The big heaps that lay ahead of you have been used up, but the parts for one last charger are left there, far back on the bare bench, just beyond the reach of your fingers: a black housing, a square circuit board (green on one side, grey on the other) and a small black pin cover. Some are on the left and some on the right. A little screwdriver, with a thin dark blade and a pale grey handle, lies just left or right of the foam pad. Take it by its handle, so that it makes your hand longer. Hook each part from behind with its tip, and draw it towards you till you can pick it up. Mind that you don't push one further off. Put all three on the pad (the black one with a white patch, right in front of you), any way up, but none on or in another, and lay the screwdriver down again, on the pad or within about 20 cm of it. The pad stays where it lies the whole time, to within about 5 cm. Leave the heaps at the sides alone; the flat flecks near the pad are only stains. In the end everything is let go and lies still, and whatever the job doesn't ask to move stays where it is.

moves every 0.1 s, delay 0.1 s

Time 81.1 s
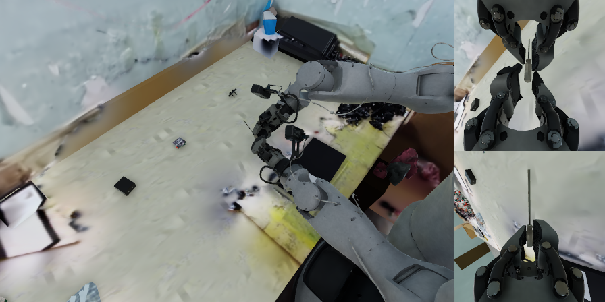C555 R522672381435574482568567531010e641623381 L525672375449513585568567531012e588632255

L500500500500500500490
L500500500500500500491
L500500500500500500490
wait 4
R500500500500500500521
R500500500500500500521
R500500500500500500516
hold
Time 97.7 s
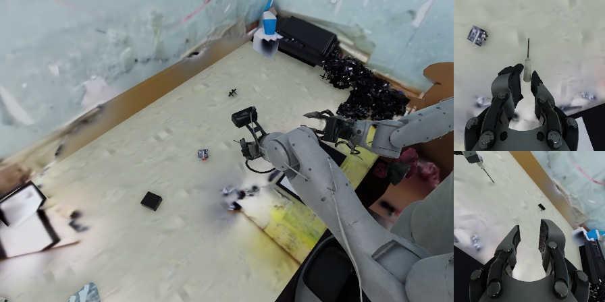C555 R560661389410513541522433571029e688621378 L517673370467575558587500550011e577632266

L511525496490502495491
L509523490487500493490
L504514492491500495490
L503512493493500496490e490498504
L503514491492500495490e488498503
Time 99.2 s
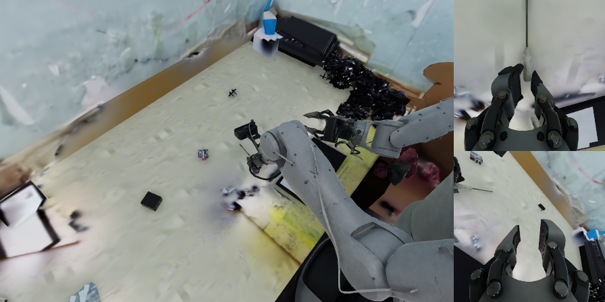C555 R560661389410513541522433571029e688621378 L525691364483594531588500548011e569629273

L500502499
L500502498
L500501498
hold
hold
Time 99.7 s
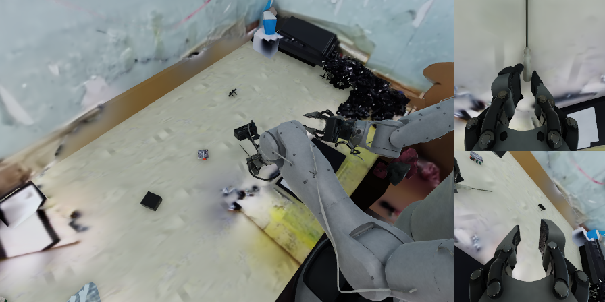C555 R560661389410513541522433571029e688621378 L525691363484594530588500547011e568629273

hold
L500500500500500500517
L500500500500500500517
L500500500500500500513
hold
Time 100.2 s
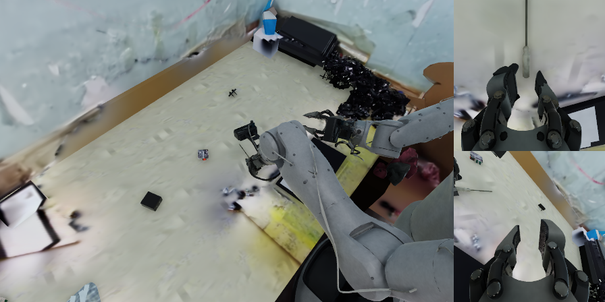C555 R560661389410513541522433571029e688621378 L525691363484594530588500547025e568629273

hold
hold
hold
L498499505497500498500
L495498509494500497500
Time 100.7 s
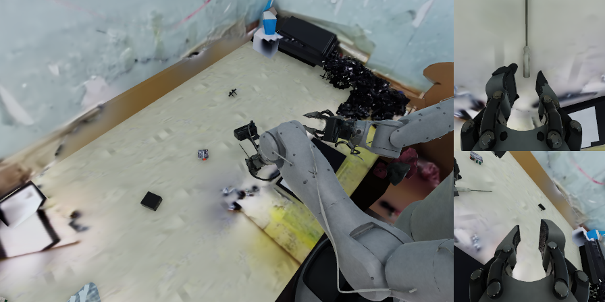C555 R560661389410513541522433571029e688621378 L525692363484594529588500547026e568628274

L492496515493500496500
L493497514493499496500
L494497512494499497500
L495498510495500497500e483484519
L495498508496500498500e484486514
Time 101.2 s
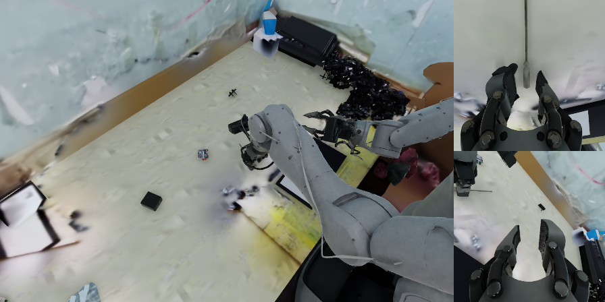C555 R560661389410513541522433571029e688621378 L522692368491598517588499547026e561621286

L494498505496500499500
L496500505497499499500
L497500507497499499500
L497499507497499498500
L498498506
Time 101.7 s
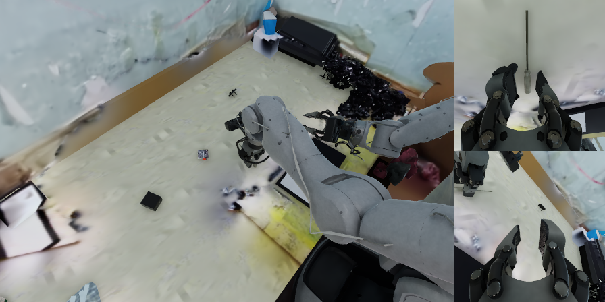C555 R560661389410513541522433571029e688621378 L521692370494599510588500547026e556615293

L499498504
L500499502e495498500
Le495498499
L497499500
hold
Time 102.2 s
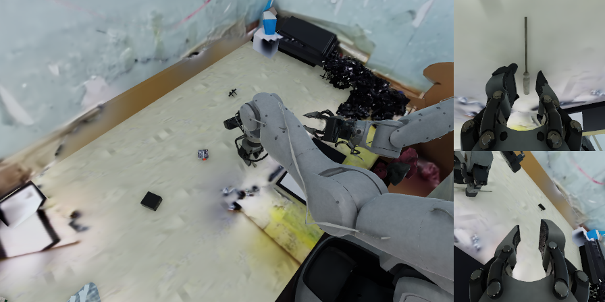C555 R560661389410513541522433571029e688621378 L520692371495599509588500548026e554613295

hold
hold
R498501499 L500500501500500500474
R495502498 L499500500500501500474
R491503496 L500500499500500500487
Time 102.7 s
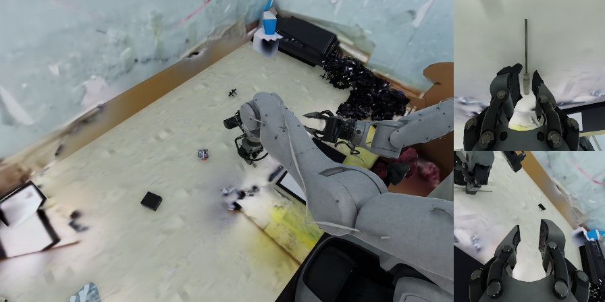C555 R560662388410513541522433571029e688622378 L520691372495599510588500548011e554613295

R489504496 L500501499500500500492
R488504495 L501493500501500500492
R488504495 L501484500503499501492
R487504495 L501480504508495499492e495511482
R487504496e490509490 L502483505510491495492e495511482
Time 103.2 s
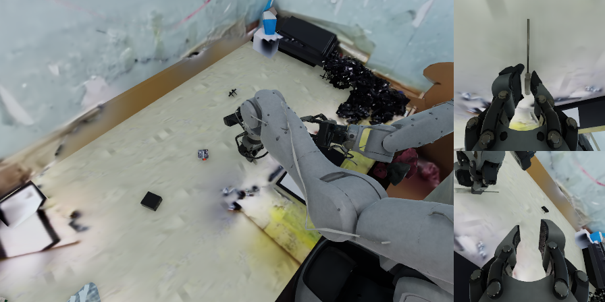C555 R555664386410513541522433571029e683625375 L521687372495599514587497550009e554615292

R488504496e490509489 L500488504509489493492
R489504496 L502490506510488491492
R489505494 L502491507510487491492
R488504495 L501491507510486490492
R487504495 L502491507510487490492e502507489
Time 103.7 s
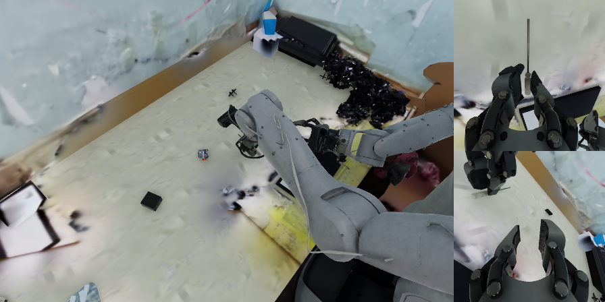C555 R549666384410513541522433571029e678629372 L521681375504595531573476564009e555619286

R487504495 L503491507510487490492e503507489
R487504495 L501492506510487491492
R488504495 L501491506510486491492
R488504495 L502491507510487490492
R488503495 L503491507510488491492
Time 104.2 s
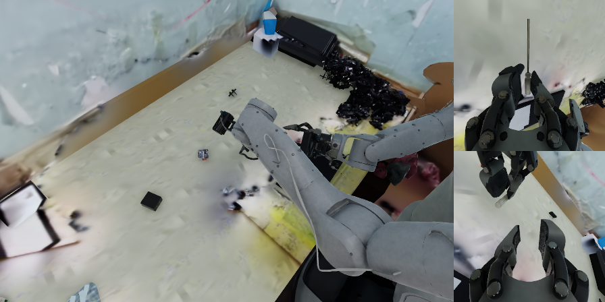C555 R543669382410514541522433571029e673631369 L523676379510586549550453573009e558623282

R491501497 L501495504506492494492e504505492
R493501497 L502496503505494495492e501504492
R494501498 L499496502504493496492
R493501497 L501496503505493495492
R493501498 L501495504505494495492
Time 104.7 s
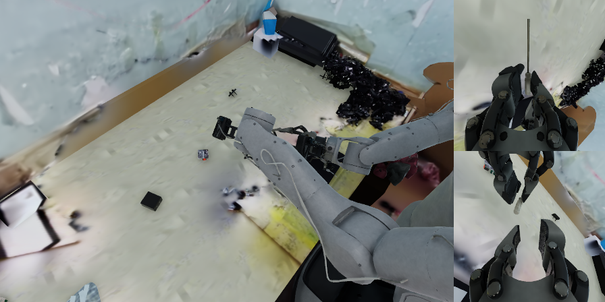C555 R540671380410514541522433571029e669632367 L523673382511579560533440573009e562625279

R493501497 L501496503505494496492
R494501497 L501495503505493496492
R496500498 L501497501503495496492e501502495
R498499500 Le496501495
R498498500
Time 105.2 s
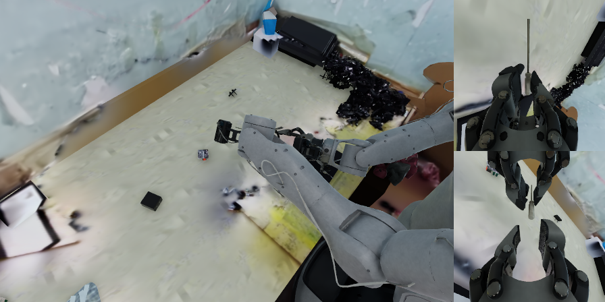C555 R538672379410514541522433571029e667633366 L524671383510574567522433571009e565626278

R498498500
hold
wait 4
R495501502
R491501504
R490499504
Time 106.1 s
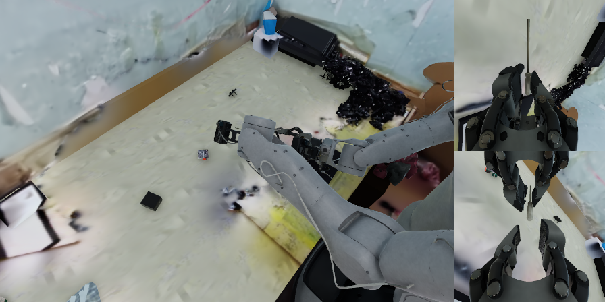C555 R536672379410514541522433571029e666633366 L524671383510574567522433571009e565626278

R494499503
R495499502
R494500502
R493499503
R493499503
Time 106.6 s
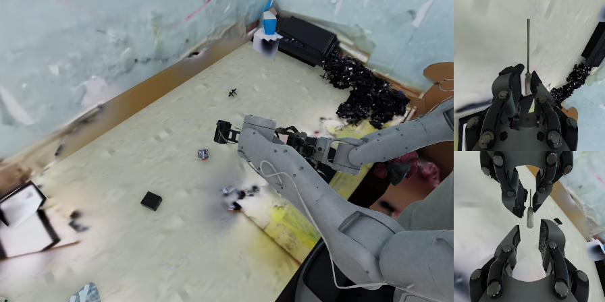C555 R533671380410514541522433571029e663633366 L524671383510574567522433571009e565626278

R493500503
R495500502
R498499501
hold
hold
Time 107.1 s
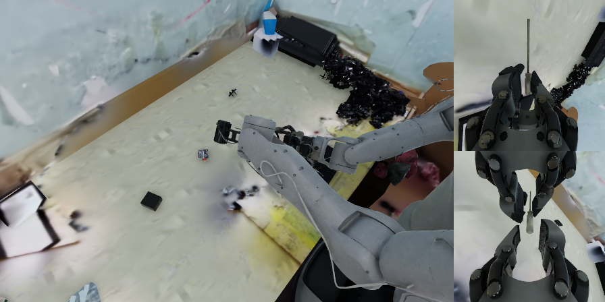C555 R531671381410513541522433571029e660633366 L524671383510574567522433571009e565626278

hold
R500500501500500501470
R500500501500500501470
R500501501500500500483
R501500501500500500491
R501500501500500500491
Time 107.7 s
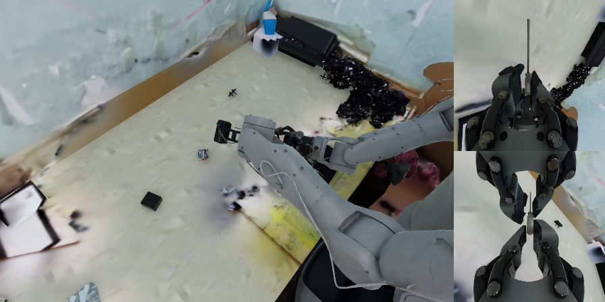C555 R531671381409513540522433571010e660633366 L524671383510574567522433571009e565626278

R500500500500500500491
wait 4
L500500500500500500540
L500500500500500500540
L500500500500500500540
L500500500500500500532
L500500500500500500519
L500500500500500500509
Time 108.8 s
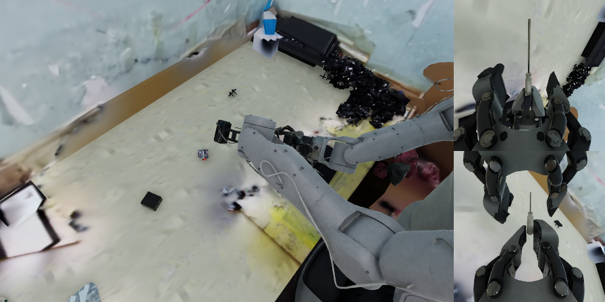C555 R531671381409513541522433571010e660633366 L524671383510574567522433571064e565626277

hold
hold
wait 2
L498494495
L496487489
R499500505498502499491 L494479482
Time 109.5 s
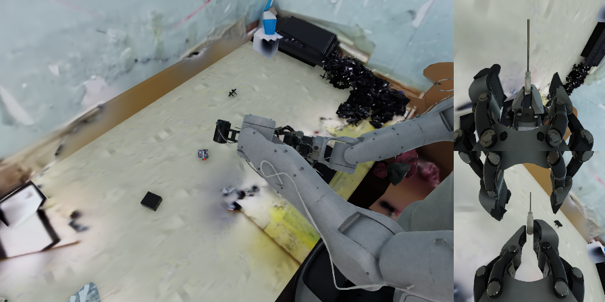C555 R531671381409513541522433571010e660633366 L523669382510574567522433571069e564627277

R497500509495503499491 L493475478
R496497508496502500491 L494480483
R493495515493504499491 L489489487499503504500
R491496523488507497491 L485494488498506507500e478497487
R489492527487508498491 L479502494497508511500e472493491
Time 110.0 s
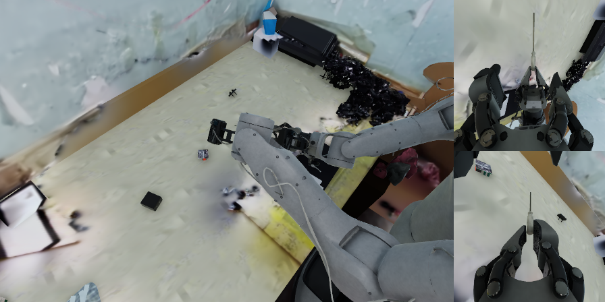C555 R530673387413521544524440577010e659633367 L519661373510575566525434571069e561627271

R489492526487508498491 L477510499496510513500
R489493527487508498491 L477515501495511513500
R489492527487507498491 L475515501495511514500
R489493527487508498491 L476514501495511513500
R490494528487508498491 L476514501495511513500
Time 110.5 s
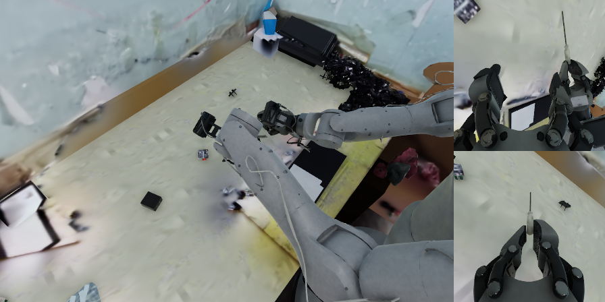C555 R525671400421538549533459585010e652632368 L507666373503581559552449568069e549623270

R489494527487508498491 L475514501495511513500
R489494528487508498491 L476514501495511513500
R488494526487507498491 L476514501495510513500
R489493527487508497491 L476514501495510513500
R489493527487508497491 L476514501495511513500
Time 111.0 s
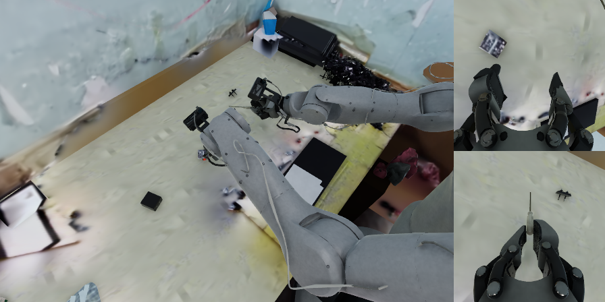C555 R521671413431555547543478588010e642629371 L494674373493585552575470559069e541617274

R489493525488507498491 L478513501496510512500
R492494517493505499491e482493500 L486508500497506508500
R493495513494504499491e484493499 L490507500497505506500
R494498510492504499491 L489507501498506507500
R494496513494503500491 L490507501498505506500
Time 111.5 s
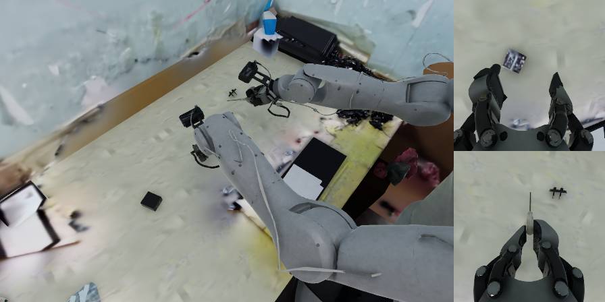C555 R517670423439566544551491585010e632624372 L485679373485587548586488549069e537613277

R495496510496502500491 L493506501498505504500
R497498508496502499491 L494504501498504504500
R496498506496502499491 L495503501499503503500
R496497506497502500491 L497503502499503502500
R496497505497502500491 L497503501499503503500
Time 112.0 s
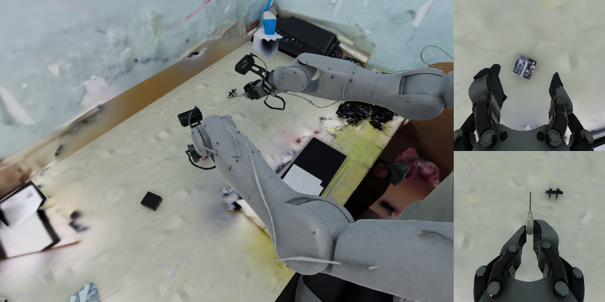C555 R516669428441570541555497583010e627620374 L481681373481587546590496544069e536610279

R497498505497502500491 L497503502499503503500
R497498504497501500491 L497503501499503502500
R498498502
R498498501
L502501501
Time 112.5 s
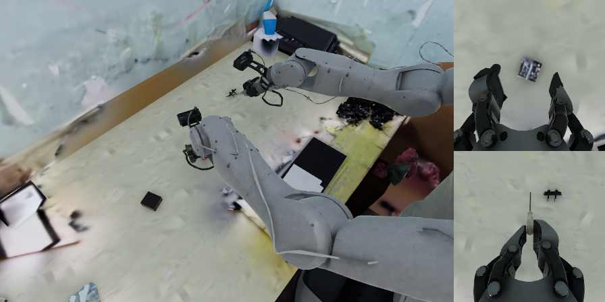C555 R515669429443572539557500582010e624618375 L479682373480587546591500541069e535609281

L502501501
hold
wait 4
R501500507
R501501514500500499491
R502501525
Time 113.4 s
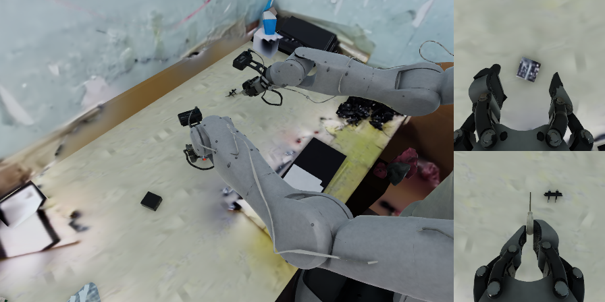C555 R515669430443572539556501583010e623617376 L479682373480587546591500541069e535609281

R502501533499501498491
R504503535
R503502533
R502509520
R502514509500501499491
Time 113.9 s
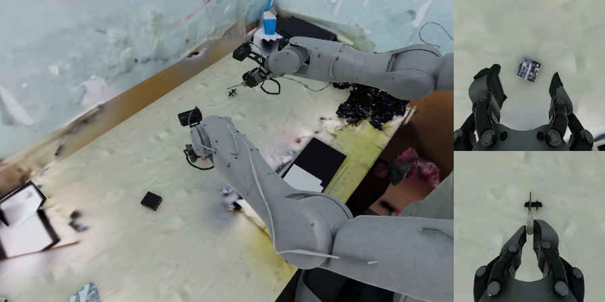C555 R516671445444573538557500582010e618609381 L479682373480587546591500541069e535609281

R507512497
R511506492
R519505488
R526506485
R528505483
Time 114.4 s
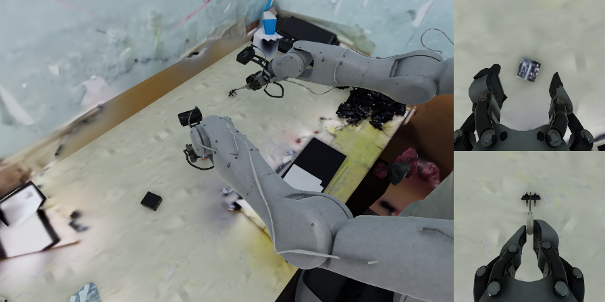C555 R520673442444574538557500582010e623614380 L479682373480587546591500541069e535609281

R529504483
R529504482
R528504483
R528504483
R528503483
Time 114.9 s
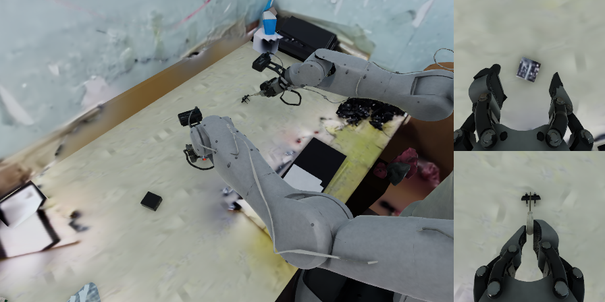C555 R533674434444574538557500582010e640625376 L479682373480587546591500541069e535609281

R529503482
R529503482e528513486
R524498486e522509488
R518492488
R514487488500497500491 L500502502502503501500
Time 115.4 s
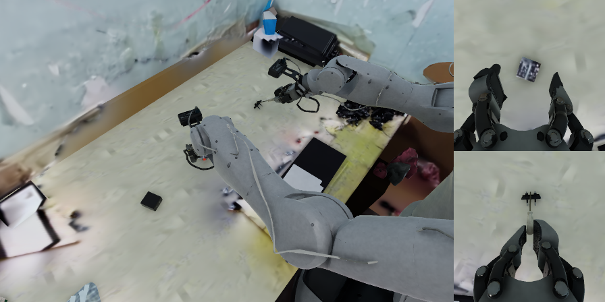C555 R545673425445574538557500582010e653631372 L479682373480587546591500541069e535609281

R513487487500494500491 L499505503503507501500
R515493486500492499491 L498509501503508501500
R515499487500493499491 L496509500503506502500
R513502488500495499491 L497507500502505501500
R510502490500495499491 L498506500502505501500
